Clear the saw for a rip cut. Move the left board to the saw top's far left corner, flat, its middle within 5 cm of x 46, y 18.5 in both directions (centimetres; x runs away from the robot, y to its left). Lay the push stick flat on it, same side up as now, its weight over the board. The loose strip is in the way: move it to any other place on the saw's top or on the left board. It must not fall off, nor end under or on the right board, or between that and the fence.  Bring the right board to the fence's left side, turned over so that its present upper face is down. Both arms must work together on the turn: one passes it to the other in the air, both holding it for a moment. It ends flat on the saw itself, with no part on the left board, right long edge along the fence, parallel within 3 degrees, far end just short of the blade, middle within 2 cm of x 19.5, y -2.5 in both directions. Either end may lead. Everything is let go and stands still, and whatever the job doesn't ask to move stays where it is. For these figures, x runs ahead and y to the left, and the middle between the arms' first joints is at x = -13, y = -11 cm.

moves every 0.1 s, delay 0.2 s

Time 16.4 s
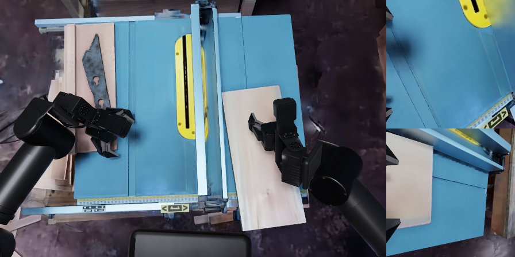C577 R553733304488568572598498518070e615683206 L455747297545587479460498408100e392689233

R515502441500496496500e525433475 L505472501
R513504438499495496500e509404516 L506472500
R515499435506492489500 L505474499
R515506419507486478500e495427528 L506476502
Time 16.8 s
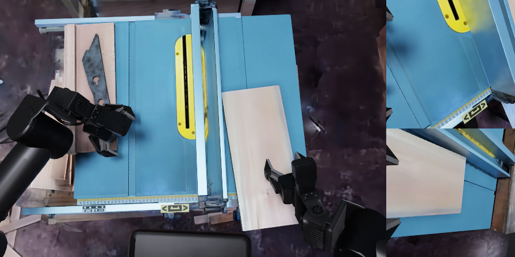C577 R560729280487563576598494521070e629656192 L457735296545587478460497408100e390686233

R507518427505483471500 L502489501
R503517446510482467500 L500495501e495490503
R499514454513481467500 L499498501e494489502
R498514453512482467500 L497498502
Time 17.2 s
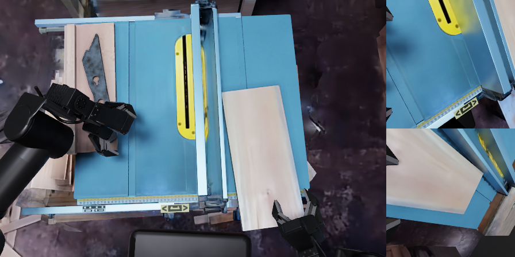C577 R563731253493555584577450539070e629642195 L460729296546586479460499408100e390684234

R499515456512486468500 L499498501
R499517458513489469500
R503525468514500474500
R508531478517509476500e462571422
